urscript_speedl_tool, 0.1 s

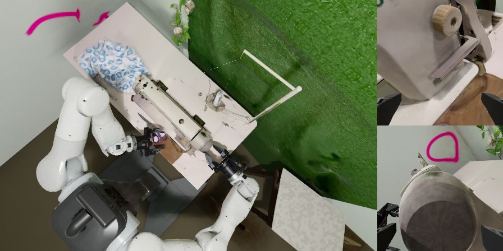R 118 972 56, -67 3 74, 59 63 51, 79. L -136 1016 118, 79 59 16, 0 26 -97, 78. Camera 1133, 1 98 19, 100 -1 0

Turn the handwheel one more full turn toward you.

speedl(in_tool([-0.008, -0.006, 0.025, 0.00, -0.02, 2.01]), a=5) # right
rq_move(0) # right
speedl(in_tool([0.000, 0.000, 0.000, 0.00, 0.00, 0.00]), a=5) # left
rq_move(0) # left
